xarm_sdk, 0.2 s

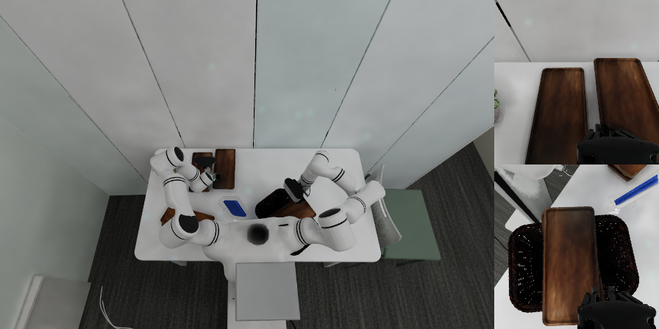R 222 -179 154, -11 18 -98, 86 51 0, 17. L 406 215 54, 50 -1 -86, -2 -100 0, 6. Camera -186 23 1305, 46 1 -89, -1 -100 -2
right.set_servo_cartesian([222.2, -179.4, 154.3, -179.8, -12.3, 120.8])
right.set_gripper_position(237)
left.set_servo_cartesian([405.7, 215.0, 53.6, -179.7, -30.1, -1.2])
left.set_gripper_position(80)

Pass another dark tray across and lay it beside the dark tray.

right.set_servo_cartesian([222.2, -179.6, 154.3, -179.8, -12.3, 120.8])
right.set_gripper_position(242)
left.set_servo_cartesian([402.2, 216.5, 48.4, -179.7, -30.1, -0.8])
left.set_gripper_position(0)
